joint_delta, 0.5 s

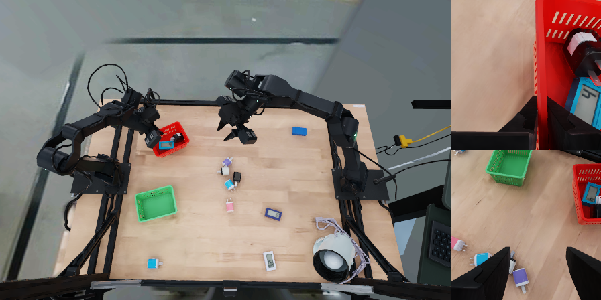R joints -21 121 122 -62 -32 -43, 112 42 235, -34 56 -75, 87 49 -3, 42. L joints 71 72 32 -31 31 31, 191 296 67, 9 -57 -81, -84 -48 25, 3. Camera -294 53 1046, 39 -2 -92, 2 -100 3

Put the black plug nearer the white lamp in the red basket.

R500500500500500500501 L512503489509502513497
